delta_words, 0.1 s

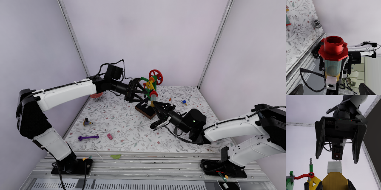R 53 376 376, -79 -26 55, 15 -96 -24, 28. L -6 350 418, 93 32 -17, 28 -93 -24, 72. Camera 666, -1 64 77, 100 2 0

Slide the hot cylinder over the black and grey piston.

R down 2 tipaway 0 close 28 L right 11 down 3 near 2 open 1
